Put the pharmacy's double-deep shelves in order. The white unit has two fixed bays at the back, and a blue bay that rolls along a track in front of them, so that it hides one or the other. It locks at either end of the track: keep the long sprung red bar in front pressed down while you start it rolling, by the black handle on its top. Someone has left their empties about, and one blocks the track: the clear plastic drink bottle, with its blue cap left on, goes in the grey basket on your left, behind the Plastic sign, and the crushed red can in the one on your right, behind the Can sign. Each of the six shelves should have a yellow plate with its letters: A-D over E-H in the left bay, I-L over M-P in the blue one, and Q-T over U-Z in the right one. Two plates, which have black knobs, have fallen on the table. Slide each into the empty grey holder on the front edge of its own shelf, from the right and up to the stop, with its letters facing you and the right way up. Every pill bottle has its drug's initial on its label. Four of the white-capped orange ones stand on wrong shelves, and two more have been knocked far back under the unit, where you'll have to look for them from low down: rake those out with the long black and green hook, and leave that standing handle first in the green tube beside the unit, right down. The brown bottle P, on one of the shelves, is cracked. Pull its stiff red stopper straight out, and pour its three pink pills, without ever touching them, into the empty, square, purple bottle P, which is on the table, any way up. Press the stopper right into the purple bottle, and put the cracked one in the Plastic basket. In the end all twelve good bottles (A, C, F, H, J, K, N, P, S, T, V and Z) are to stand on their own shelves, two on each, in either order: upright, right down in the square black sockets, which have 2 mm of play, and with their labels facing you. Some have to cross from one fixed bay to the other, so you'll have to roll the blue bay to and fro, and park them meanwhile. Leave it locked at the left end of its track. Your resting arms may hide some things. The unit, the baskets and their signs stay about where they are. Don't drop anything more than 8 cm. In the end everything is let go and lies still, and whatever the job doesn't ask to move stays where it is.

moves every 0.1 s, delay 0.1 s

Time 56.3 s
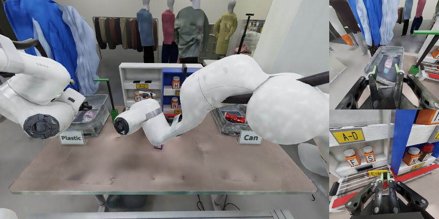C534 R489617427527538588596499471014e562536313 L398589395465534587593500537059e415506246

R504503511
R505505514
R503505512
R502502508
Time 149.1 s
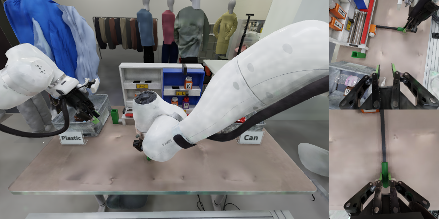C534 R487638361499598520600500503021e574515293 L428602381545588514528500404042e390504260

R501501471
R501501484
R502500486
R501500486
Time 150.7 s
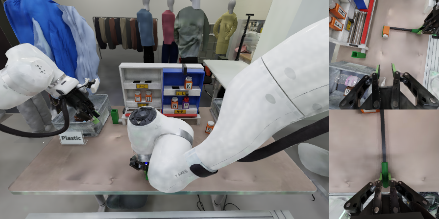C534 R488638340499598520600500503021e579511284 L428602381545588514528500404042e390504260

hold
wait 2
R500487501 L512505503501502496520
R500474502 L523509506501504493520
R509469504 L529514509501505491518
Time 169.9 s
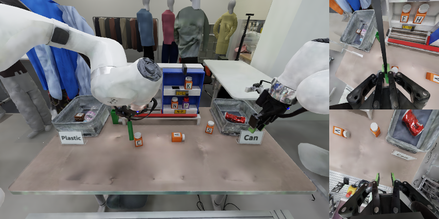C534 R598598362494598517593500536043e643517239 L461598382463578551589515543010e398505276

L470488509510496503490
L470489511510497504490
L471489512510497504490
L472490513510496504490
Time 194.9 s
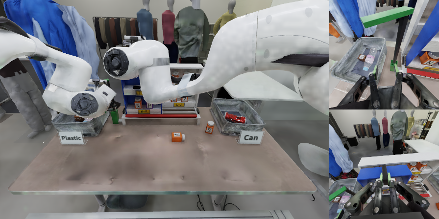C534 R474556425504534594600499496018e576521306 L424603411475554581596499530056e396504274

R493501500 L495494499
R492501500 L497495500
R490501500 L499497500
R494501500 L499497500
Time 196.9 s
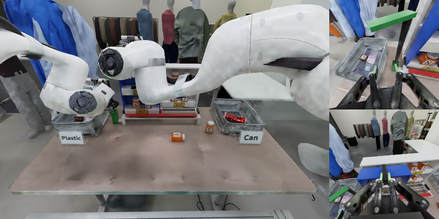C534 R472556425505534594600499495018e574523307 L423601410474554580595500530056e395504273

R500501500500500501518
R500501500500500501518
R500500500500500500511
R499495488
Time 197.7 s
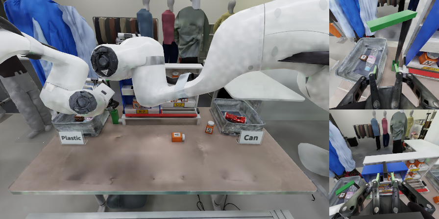C534 R472553415505534594600500495044e576518302 L423601410474554580595500530056e395504273

R526516488500503500514
R528520494500503500505
R527519494500503500500
R527518494500503500500
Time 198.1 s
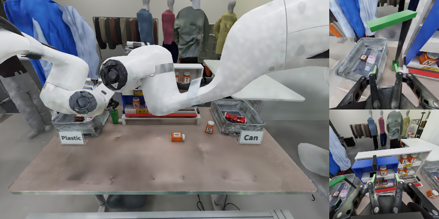C534 R482560410509534594600500491063e581514296 L423601410474554580595500530056e395504273

R527519494501503500500
R527519494501503501500 L513496500
R527519494 L526492500501502500500
R526518494500502500500 L534489501502502500500
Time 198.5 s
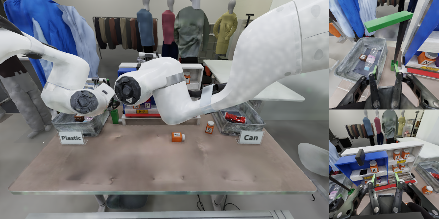C534 R493568408513534593599500486063e584511291 L426600410475554580596500529056e396504273

R527518495501503500500 L531491501502502500500
R526518494501503500500 L530492502502502500500
R527519494501503500500 L532491502502502501500
R527518494 L532491502502502501500
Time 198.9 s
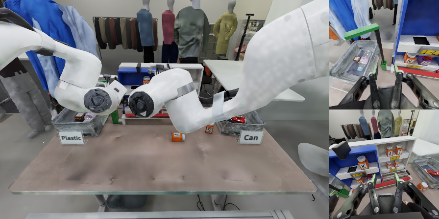C534 R504576406517533593598500481063e587509288 L440596410478551583597500526056e398504273

R526517495500502500500 L533491501502502500500
R527518495500503500500 L531491502502502500500
R527518495 L531491502502502500500
R526518494501502500500 L533491502502502500500
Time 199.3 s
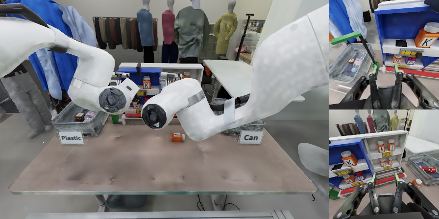C534 R515584404521533592597500477063e589508285 L453592410481549585597499523056e402504275

R527518494501502500500 L532491502502502500500
R526518495501503500500 L532491502502502501500
R527518495 L532491502502502501500
R527518495500502500500 L533491501502502500500
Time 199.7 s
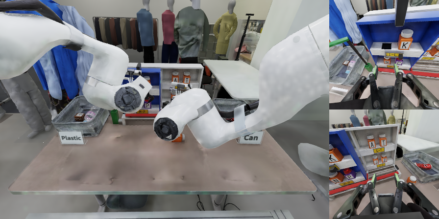C534 R526593402525533591596500474063e591507283 L467588410483546587598499519056e407505276

R527518494500502500500 L533491502502502500500
R526518495500503500500 L532491502502502501500
R526518495 L532491502502502501500
R526517495501502500500 L533491501502502500500
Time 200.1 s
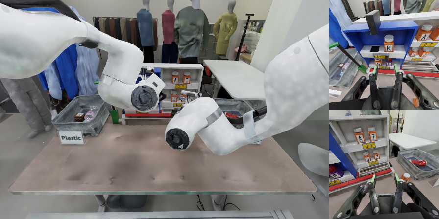C534 R537601400528533590595500470063e592506282 L480584410486544589599499516056e413505278

R526518495501502501500 L532491502502502500500
R525519495500503500500 L532491502502502500500
R526519495 L533491502502502500500
R525520495500502500500 L533491502502502501500
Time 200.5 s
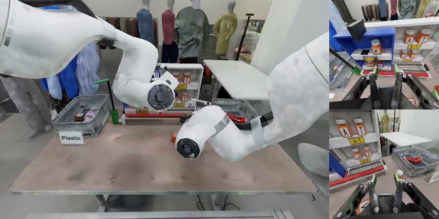C534 R548609398532533589594500466063e593506282 L494580410489541590599499512056e419507280

R525521496500503500500 L533491503502502501500
R524521497 L533491504502502500500
R523522497500502500500 L533491505502502500500
R523523496500503501500 L532492507502502500500
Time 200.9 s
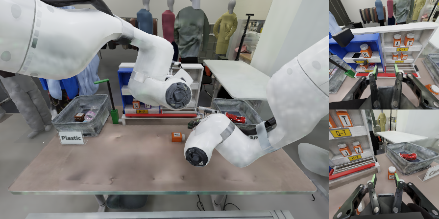C534 R558618396535534587593500463063e593507285 L507576411492539592600499509056e426509282

R521521496 L532494510502502501500
R511512498 L520496508
R504503500 L513499513501501500500
R498498501 L510500516501502500500
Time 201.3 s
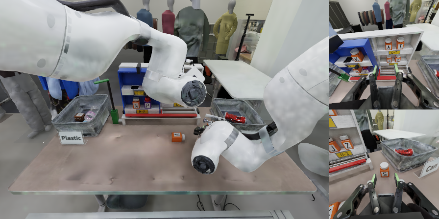C534 R565625395537534586592500461063e593508288 L517574414493537593600500507056e433512285

L513501519502503500500
L509502512
L505501509
L502500510
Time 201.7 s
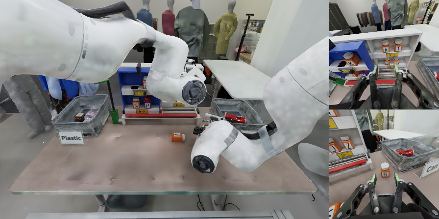C534 R565625395537534587592500461063e593508288 L520574419495535593600500505056e436515288

L502503512
L503503510501501500500
L503501508
L503501508
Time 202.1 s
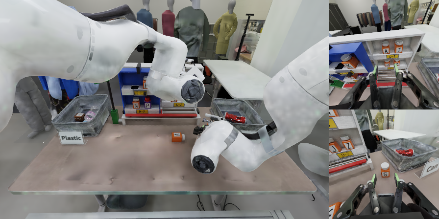C534 R565625395537534587592500461063e593508288 L520575423496535594600500505056e437516290

L502502508501502500500
L503502507e500503507
L502500504
L502500502
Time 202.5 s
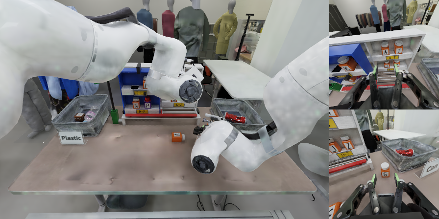C534 R565625395537534587592500461063e593508288 L520575426497534594600500503056e438517291

L502500500
L502500500
hold
hold
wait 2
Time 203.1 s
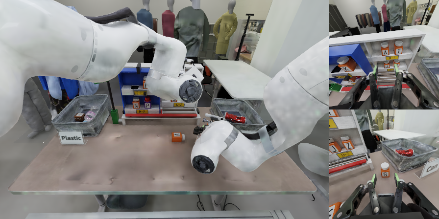C534 R565625395537534587592500461063e593508288 L521575425497534594600500503056e438517292

hold
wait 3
L500501513
L500503526
L500505534
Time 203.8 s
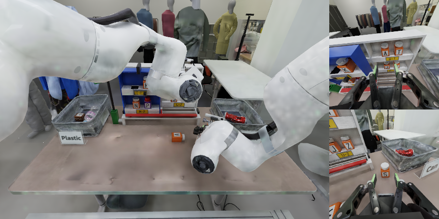C534 R565625395537534587592500461063e593508288 L521575429497533594600500503056e439518293

L500505532
L501502530
L501502531
L500504529
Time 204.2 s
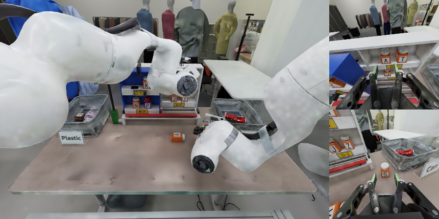C534 R565625395537534587592500461063e593508288 L520577442497533594600500503056e443525301

L500503526
L501502521
L501502520
L501503515
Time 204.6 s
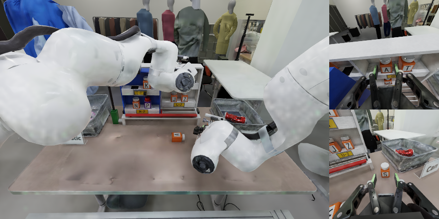C534 R565625395537534587592500461063e593508288 L520578452497533594600500503056e445531307

L500502511
R504508508 L501500505499500500460
R507516517 L500499502499500500460
R508520523 L500500501500500500460
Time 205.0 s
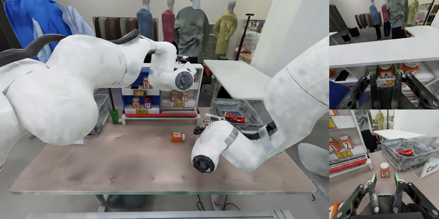C534 R566626396537534586592500461063e593508290 L520579456497534594600500503048e446534310

R507517523 L499501500500500500460
R506509520 L499501500500500500461
R506507518 L499501500499500500462
R504507514 L499493499499500500462
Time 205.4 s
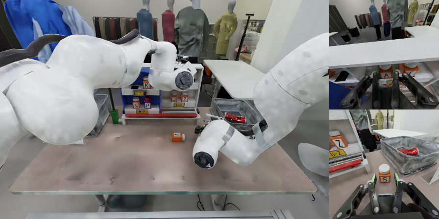C534 R570632404537534586592500460063e592512299 L520579456497534594600500503039e446534310

R503506510 L499486499
R501503506500500500460 L500486487
R500502504500500500460 L501492474
R499502502500499500460 L501499465
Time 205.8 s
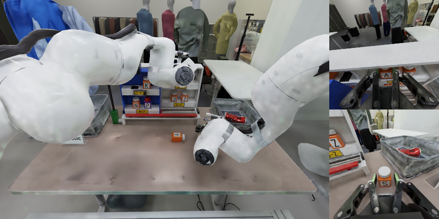C534 R571633408537534586592500460055e592513301 L520575453498535594600500502039e444531308

R500502501500499500460 L499497465
R500502501500500500460 L497498467
R500502501500500501462 L498498466
R498488502500500501462 L499497465
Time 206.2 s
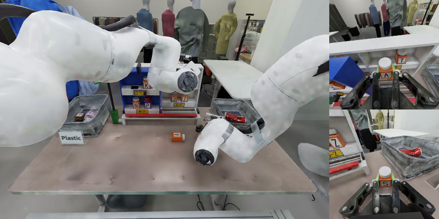C534 R571633408537534587592500461039e593512300 L521575437498535594600501502039e441522298

R497475502499499500462e509490483 L499497466
R492464504500498500490 L498498466
R489467504500497500490 L498498467
R485472505500496500490 L494497467
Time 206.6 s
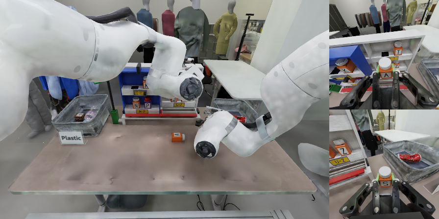C534 R568623410535534587593500463039e595510295 L521575425497535594600501502039e437517291

R484471507500496500490 L489497469
R484469507500496500490 L478497476
R484471505499496499490 L470496483
R481473503500496499490 L466497492
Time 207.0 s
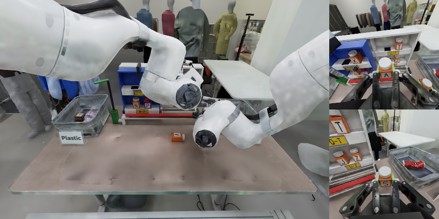C534 R561612412529534589595500469039e596507288 L515574414497535594600501503039e430511285

R479473502500496500490 L467497496
R477474500500496500490 L467497497
R477474499500496500490 L467497496
R477475498500496500490 L467497496
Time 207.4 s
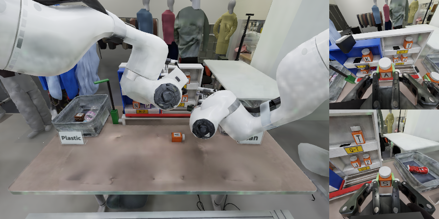C534 R552601413524534591597500475039e596506283 L501573412497535594600501503039e420507280

R477476498500497500490 L467497497
R476475499500497500490 L467498497
R475476498500496500490 L467497497
R476477498500496500490 L467497497
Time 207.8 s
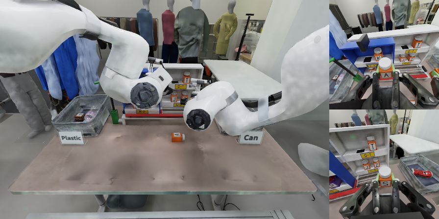C534 R542591413519534592598500480039e596505280 L487572411497535594600501503039e411505276

R477476499500496500490 L467497498
R475476501500496500490 L467498500
R475476503500496500490 L468499501
R477478509500496499490 L470501508
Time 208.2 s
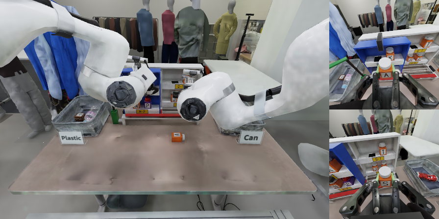C534 R532581413513534593599501486039e596505278 L473572411497535594600501503039e403504273

R476480513500496499490 L473502513
R480486522499496500490 L483506523
R483489526499496500490 L494508528
R490495532500496500490 L502505520
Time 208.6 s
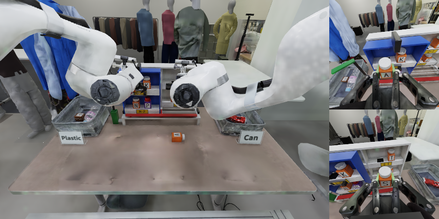C534 R523574419508534594600500492039e595506283 L463573417497535594600501503039e401504273

R492498533501495500490 L502500506
R496500520500497500490 L500496497
R498499517500498500490 L499497498
R497498516501497500490
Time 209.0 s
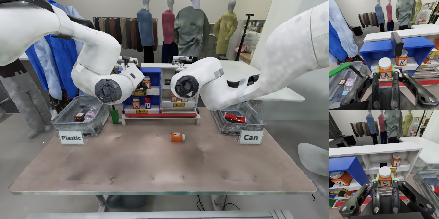C534 R521574430503535594600500497039e594509293 L464574421497534594600500503039e404504276

R497501521500497500490
R499501515
R498498509501499500490
R497498507501498500490
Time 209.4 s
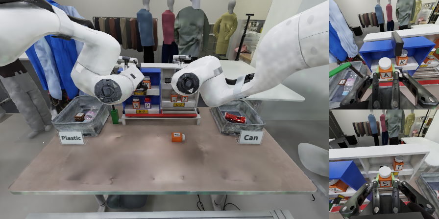C534 R521575437501535594600500499039e594511298 L464574421497534594600500503039e404504276

R499500510
R499500510
R498499508
R498499507500498500490
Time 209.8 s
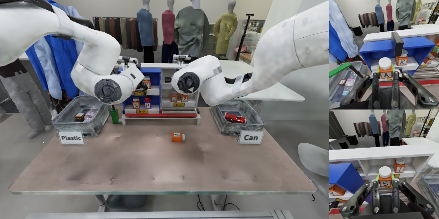C534 R521575440499534594600500501039e593512300 L464574421497534594600500503039e404504276

R498499508
R499499507
R498498503
R498498500
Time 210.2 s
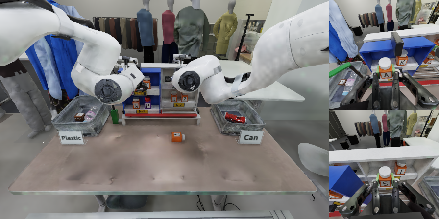C534 R520575443498535594600500502039e593513302 L464574421497534594600500503039e404504276

R499497500
R499498500
R499498500
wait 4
R500500510 L500501510
R500501520 L499502520
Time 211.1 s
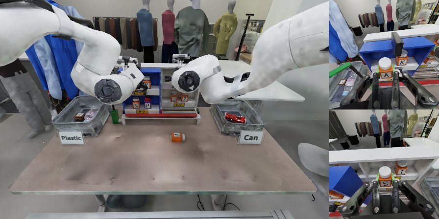C534 R520575443498534594600500502039e593514304 L463574421497534594600501503039e406505278

R499503527 L501503528
R498504524501499500490 L502503525
R498501515 L502500516
R499502511 L500502512
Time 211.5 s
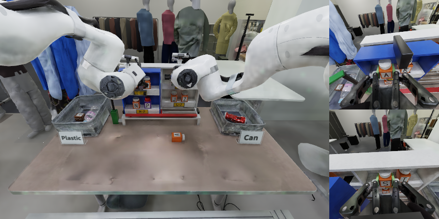C534 R520575452498533594600499502039e593517309 L463575430497534594600501503039e411506282

R499503511 L500503511
R499503511 L500504511
R498506507 L501505507
R499507502 L500507502
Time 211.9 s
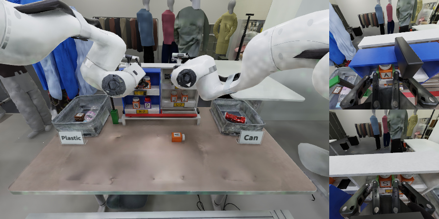C534 R520576456498533594600499502039e592519313 L463576434497534594600501503039e413507285

R499507501 L501507501
R500507500 L501507501
R500507500 L501507501
R500507500 L501507501
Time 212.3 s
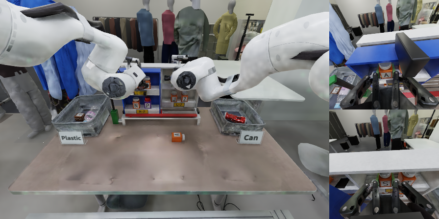C534 R520579456498533594600499503039e592520313 L463578434497534594600501503039e414507286

R499504501 L501507500
R499504501 L501503500
R499504501 L500503500
R499504500 L500503500
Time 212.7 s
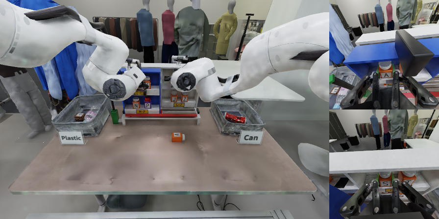C534 R520579456498533594600500503039e592520314 L463579434497534594600501503039e415508286

R500504500 L500503500
R500504500 L500503500
R500504500 L500503500
R500504500 L500503500
R500504500 L500503500
R500504500 L500503500
R500504500 L500503500
R500504500 L500503500
R500504500 L500503500
R500504500499500501516 L500502499499500500517
R500504499499500501516 L500502499499500500517
R499504499499500500516 L500502499499500500517
R500500500500500500510 L500498500501500500510
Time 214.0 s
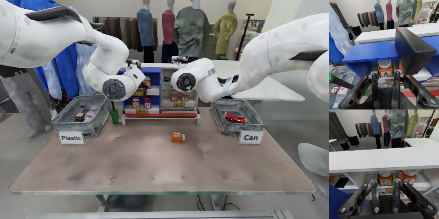C534 R520582456497534594600500503054e592520313 L463581434497535593600501503054e414507286

R501492486 L501492488
R501493471 L501492473
R502494461 L499492464
R503494463 L498492466
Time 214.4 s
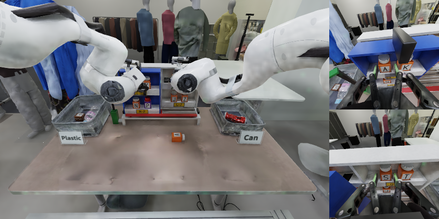C534 R519579449497533594600500503055e592517309 L464578427498534594600500502055e411506282

R503497465 L500493469
R503498465 L502491469
R502497464 L504482475500498500483
R502497464 L506475482500497500483
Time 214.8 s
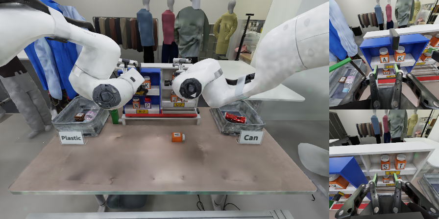C534 R520577435497533594600500503055e594511297 L465574415498534594600500502054e402504273

R503498464 L510471492500497501486
R504498465 L511472497500497501500
R507506468499501500460 L510471501
R510513471499502500460 L511469500499498500500
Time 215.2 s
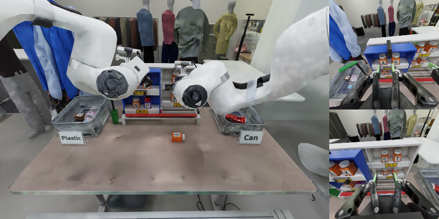C534 R521577420497533594600500503054e595507285 L469563412494534594600500506038e398504269

R515523482499502499460 L510470499499497500500
R517527492499502499460 L511471499500497500500
R517530500498502500468 L506485500
R516530502498502501477 L501496501
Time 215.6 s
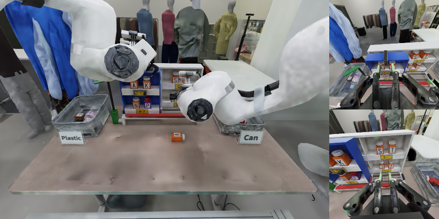C534 R528588414501536593600500499014e596506282 L473550411491533594600500510038e398504269

R516529501499502500487 L498503501
R517529501499502500500
R518529500499502500500
R518528500498501500500
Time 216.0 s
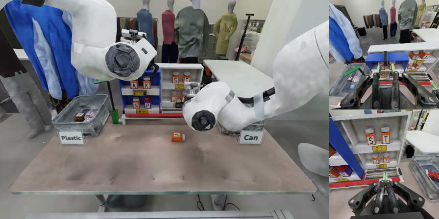C534 R534599414503538592600500497000e595507286 L473551412491534594600500510038e399504269

R511516500
R511510499499501500500
R512510497
R517514496499501500500
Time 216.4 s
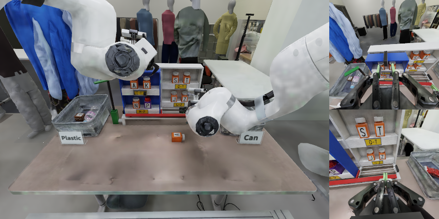C534 R539606414505540591600500495000e596507288 L473550412491534594600500510038e399504269

R510508498
R506505501
R505506502500501500500
R507508503
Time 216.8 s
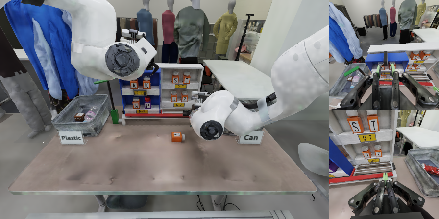C534 R544610414506541591600500494000e596507289 L473550412491534594600500510038e399504269

R504507503
R503505503499500500500
R504505504
R504505503
